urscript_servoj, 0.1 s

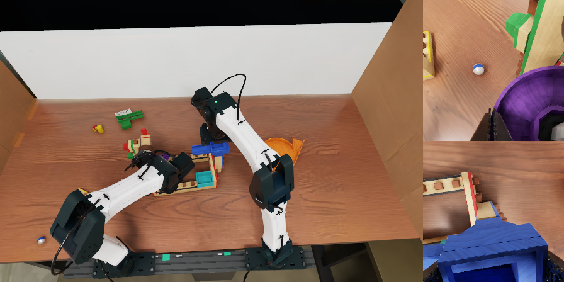R joints 31 111 115 -84 10 28, 360 -78 214, 22 -9 -97, 6 -99 11, 66. L joints -43 85 58 -65 -51 -87, 264 190 156, 50 59 -63, 71 -69 -9, 4. Camera -150 -30 964, 56 -2 -83, -4 -100 0
servoj([0.5402, 1.9384, 2.0030, -1.4691, 0.1796, 0.4829]) # right
rq_move(92) # right
servoj([-0.7468, 1.4839, 1.0176, -1.1274, -0.8878, -1.5181]) # left
rq_move(245) # left

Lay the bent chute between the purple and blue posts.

servoj([0.5274, 1.9845, 2.0508, -1.5065, 0.1557, 0.4636]) # right
rq_move(195) # right
servoj([-0.7568, 1.4994, 0.9980, -1.0988, -0.9027, -1.5354]) # left
rq_move(255) # left
